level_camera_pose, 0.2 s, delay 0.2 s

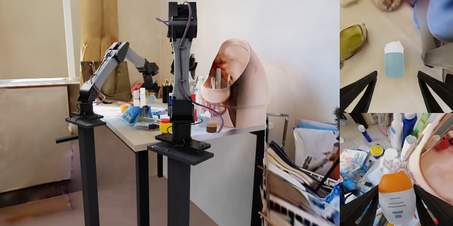R 80 93 1282, 24 81 54, 94 -5 -35, 65. L -127 258 1793, 9 84 53, 98 3 -21, 80. Camera 305, 0 20 98, 100 0 0
R520523571524581554594495465065 L468564698509584553598503479080

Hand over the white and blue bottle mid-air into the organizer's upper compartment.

R539522564547576546574494433051 L469571704510584554598501481081
